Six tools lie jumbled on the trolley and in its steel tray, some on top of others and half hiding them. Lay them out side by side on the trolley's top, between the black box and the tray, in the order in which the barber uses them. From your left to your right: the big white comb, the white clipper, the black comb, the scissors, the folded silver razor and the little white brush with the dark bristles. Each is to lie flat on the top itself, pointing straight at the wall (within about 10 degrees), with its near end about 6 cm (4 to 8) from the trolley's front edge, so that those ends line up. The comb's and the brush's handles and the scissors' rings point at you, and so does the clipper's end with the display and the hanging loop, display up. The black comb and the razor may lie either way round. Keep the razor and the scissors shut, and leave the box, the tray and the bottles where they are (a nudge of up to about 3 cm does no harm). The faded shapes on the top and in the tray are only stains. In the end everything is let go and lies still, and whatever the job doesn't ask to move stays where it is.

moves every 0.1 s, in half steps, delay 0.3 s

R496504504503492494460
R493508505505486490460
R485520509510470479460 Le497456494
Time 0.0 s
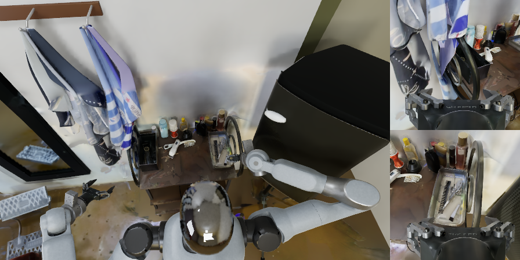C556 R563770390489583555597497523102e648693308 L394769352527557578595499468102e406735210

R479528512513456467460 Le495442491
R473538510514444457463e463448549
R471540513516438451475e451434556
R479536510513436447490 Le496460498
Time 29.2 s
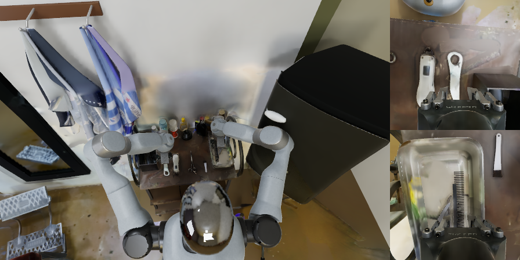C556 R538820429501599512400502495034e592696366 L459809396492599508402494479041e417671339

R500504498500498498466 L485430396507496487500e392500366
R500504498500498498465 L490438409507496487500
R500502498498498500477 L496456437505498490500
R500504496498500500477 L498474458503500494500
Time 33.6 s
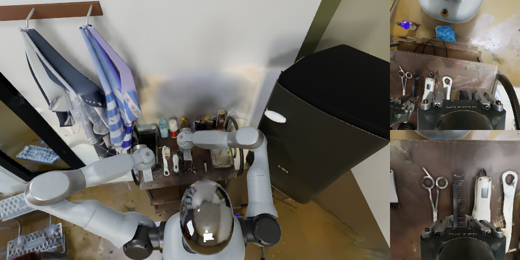C556 R485819407490599512401491487024e569703371 L455785369506598518404510474041e390666302

R498506496
R500504496
R500504496
R498504496
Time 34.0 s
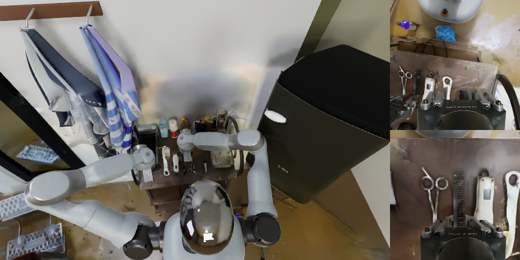C556 R485820407490599512401492487024e571708372 L455785369506598518404510474041e390666302

R498504496
R500502496
hold
hold
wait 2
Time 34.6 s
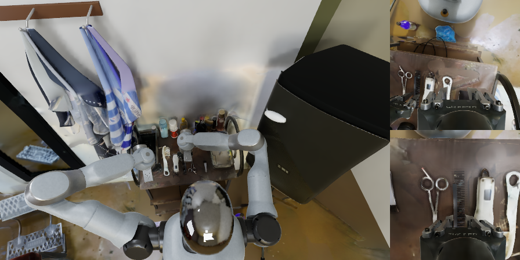C556 R485821407490599511401491487024e571708372 L455785369506598518404510474041e390666302

R500500500502500500514
R500500500502500500509
R500500498500498500507
hold
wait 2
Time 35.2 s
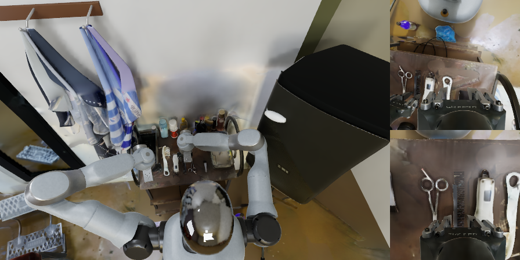C556 R485821406490599512401492486032e571708372 L455785369506598518404510474041e390666302

R500490502
R500480502
R510460505500504498500
R517446508498506498500e522490498
R542444520497512494505e530490497
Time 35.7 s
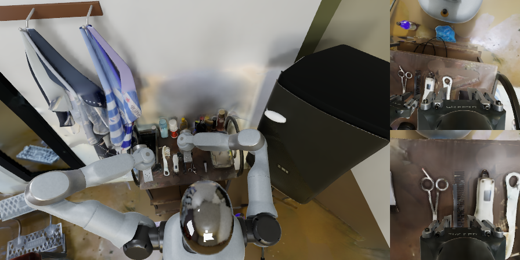C556 R485819407490599512401492487032e572707372 L455785369506598518404510474041e390666302

R562452526495518489505
R589466540495524484500
R604474552496530482500
R616482555497530484500
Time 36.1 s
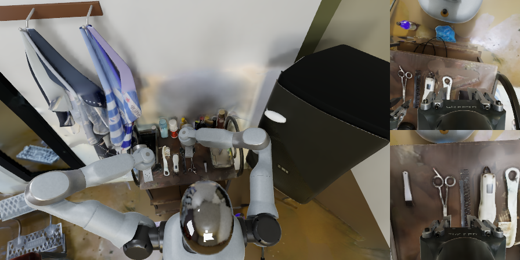C556 R494810410497599510400497495036e576704371 L455785369506598518404510474041e390666302

R618482555499526486500
R618484553501520490500
R616486553501516494500e539468486
R616488551500512498500e540466484
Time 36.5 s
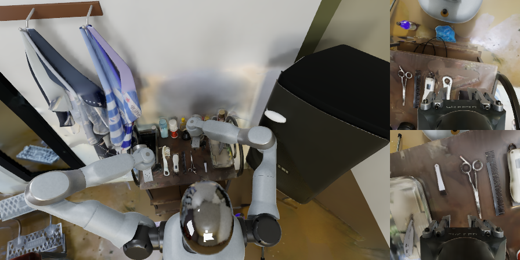C556 R516806420510599507401509515036e582701369 L455785369506598518404510474041e390666302

R614488555502510498500
R593506541502510498500
R570524530502510500500
R537542513500508500500
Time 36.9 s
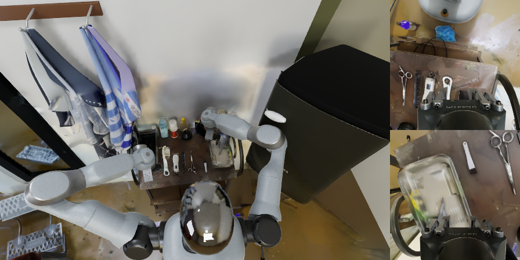C556 R539804430512599506403511523036e589698367 L455785369506598518404510474041e390666302

R522552504500506500500
R504544498
R500532496500502500500e491510505
R500514498
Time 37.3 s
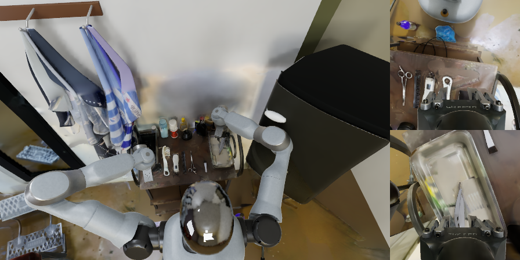C556 R548810435513599507405510529036e594700366 L455785369506598518404510474041e390666302

R498506498
hold
hold
hold
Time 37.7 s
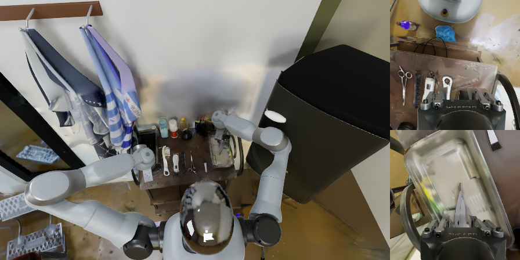C556 R549814435513599507405510530036e593702367 L455785369506598518404510474041e390666302

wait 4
R500508500500502500500
R500516500500506500500
R500532498
R500540498
R502532498
